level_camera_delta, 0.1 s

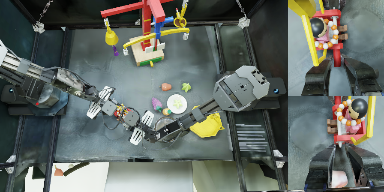R -68 799 115, -61 71 37, 52 0 86, 17. L -158 792 170, 41 89 -21, -52 4 -85, 13. Camera 828, 0 96 29, 100 0 0

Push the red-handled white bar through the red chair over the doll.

R498499501500500500499 L505499497500500499487
